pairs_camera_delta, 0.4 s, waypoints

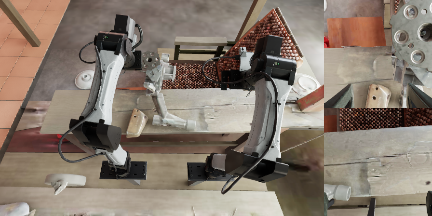R 279 -94 655, 0 -1 100, 100 2 0, 98. L -124 -174 699, 0 -1 100, 100 0 0, 54. Camera 845, 1 -48 -88

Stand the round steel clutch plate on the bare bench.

L: position x=+30 y=-33 z=+15 rotation rx=+2.4 ry=-1.4 rz=-3.2 grip=-1
